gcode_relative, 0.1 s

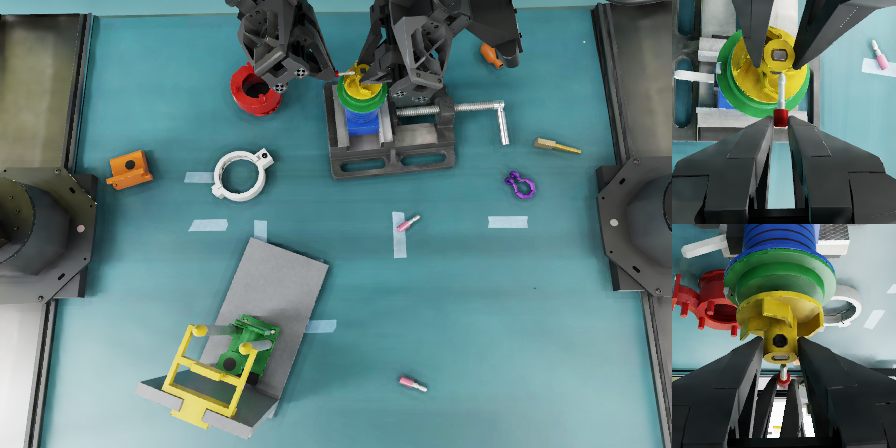R 175 -31 162, -4 51 -86, -100 -7 1, 18. L 172 19 170, -16 -61 -78, -96 -9 27, 7. Camera -142 2 673, 23 2 -97, -1 -100 -2

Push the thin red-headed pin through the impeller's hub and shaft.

T1 G91 G1 X0.0 Y0.0 Z0.0 A0.0 B0.0 C0.0 S5.6
T2 G91 G1 X0.0 Y-0.7 Z0.1 A0.0 B0.0 C0.0 S0.0
